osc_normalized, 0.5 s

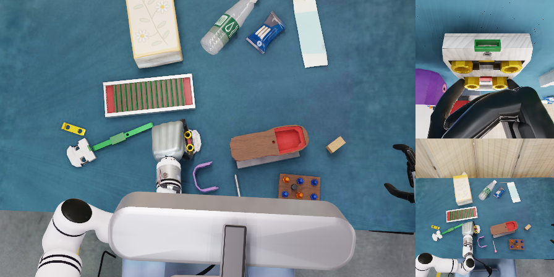R 332 -408 208, 38 65 -66, 88 -3 48, 83, tips -30 85 131, -40 151 140, -43 79 92, -54 79 74, -68 84 61. L 407 62 24, 16 -69 -70, 97 22 1, 54, tips 34 86 126, 53 135 138, 49 78 87, 63 78 74, 72 83 55. Camera 209 1 1117, 19 1 -98, 3 -100 0

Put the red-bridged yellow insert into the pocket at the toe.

[0.000, 0.000, 0.000, 0.000, 0.000, 0.000, -0.71, 0.000, 0.000, 0.000, 0.000, 0.000, 0.000, 0.000, 0.000, 0.000, 0.000, 0.000, 0.000, 0.000, 0.000, 0.000, 0.001, -0.003, -0.001, 0.075, 0.025, 0.001, -0.31, 0.002, -0.006, 0.004, 0.000, 0.006, 0.001, 0.000, 0.000, 0.000, 0.000, 0.000, 0.000, 0.000, 0.000, 0.000]
